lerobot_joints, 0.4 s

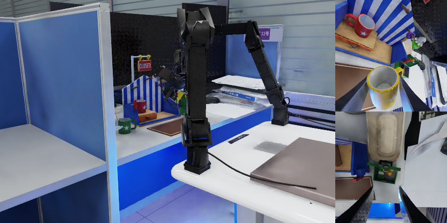R joints 11 113 114 -76 -1 17, 425 -214 174, 20 6 -98, -9 -99 -8, 43. L joints -44 86 50 4 -12 -54, 340 27 150, 72 -43 -55, 2 -78 63, 52. Camera -442 910 365, 65 -71 -25, -74 -68 0
{"right_j1.pos": 11.1, "right_j2.pos": 113.4, "right_j3.pos": 114.4, "right_j4.pos": -75.9, "right_j5.pos": -1.4, "right_j6.pos": 16.8, "right_grip.pos": 50, "left_j1.pos": -43.9, "left_j2.pos": 86.2, "left_j3.pos": 50.4, "left_j4.pos": 4.2, "left_j5.pos": -11.9, "left_j6.pos": -54.0, "left_grip.pos": 59}

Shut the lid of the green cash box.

{"right_j1.pos": 13.8, "right_j2.pos": 125.5, "right_j3.pos": 128.0, "right_j4.pos": -83.3, "right_j5.pos": 2.5, "right_j6.pos": 28.0, "right_grip.pos": 50, "left_j1.pos": -38.2, "left_j2.pos": 77.2, "left_j3.pos": 45.7, "left_j4.pos": -2.5, "left_j5.pos": -9.1, "left_j6.pos": -41.2, "left_grip.pos": 44}
